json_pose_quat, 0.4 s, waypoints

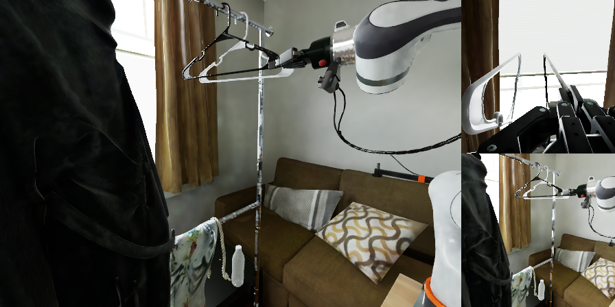R 455 67 979, 93 35 -7, -36 93 0, 7. Camera 12 559 819, 79 -58 -18, -59 -81 -1
{"arm": {"position": [0.455, 0.067, 0.979], "rotation": [0.670, -0.132, 0.720, 0.124], "gripper": 0.007}}

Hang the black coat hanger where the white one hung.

{"arm": {"position": [0.451, 0.071, 1.003], "gripper": 0.000}}
